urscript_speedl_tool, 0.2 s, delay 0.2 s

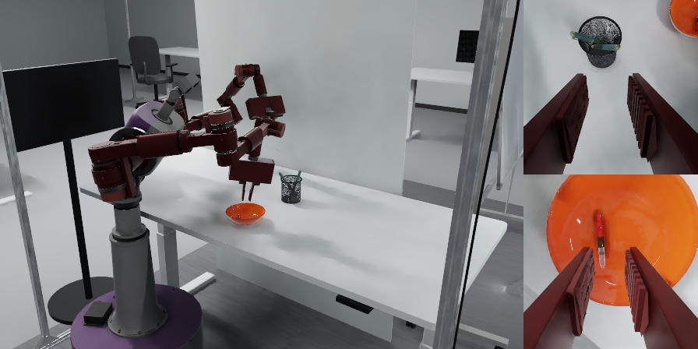R -58 721 1722, -16 98 6, 98 16 12, 19. L 44 556 2059, 24 85 -47, -89 -1 -46, 25. Camera 827, 0 34 94, 100 0 0

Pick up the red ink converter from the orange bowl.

speedl(in_tool([0.002, -0.002, 0.056, 0.00, 0.01, -0.04]), a=5) # right
rq_move(207) # right
speedl(in_tool([0.000, 0.000, 0.000, 0.00, 0.00, 0.00]), a=5) # left
rq_move(187) # left
